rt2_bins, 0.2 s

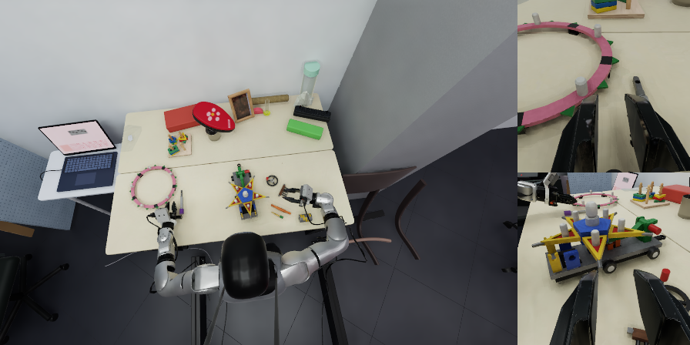R 287 -164 121, 28 95 -13, 96 -29 0, 27. L 313 360 45, 96 5 -28, 6 -100 1, 20. Camera 45 -41 994, 38 -2 -93, -9 -100 -2

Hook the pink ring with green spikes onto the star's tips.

0 128 128 128 128 128 128 172 130 132 126 127 127 134 197
